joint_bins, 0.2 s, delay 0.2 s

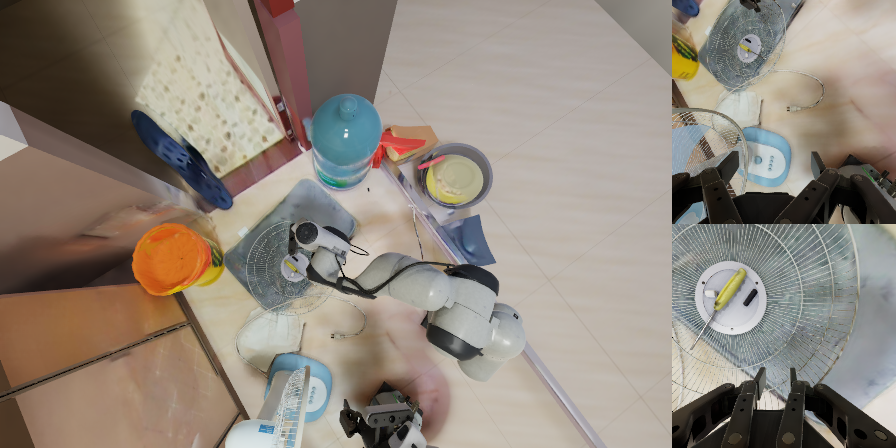R joints -1 31 8 -102 -6 131 -25, 647 -158 116, -1 -1 -100, 57 -82 0, 33. L joints -41 -77 6 -162 18 99 20, 241 143 387, 32 1 -95, -81 -51 -28, 87. Camera 528 -131 1191, 10 -14 -99, -81 -59 0

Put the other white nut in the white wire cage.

119 123 130 117 125 134 96 112 128 128 128 128 128 128 128 254
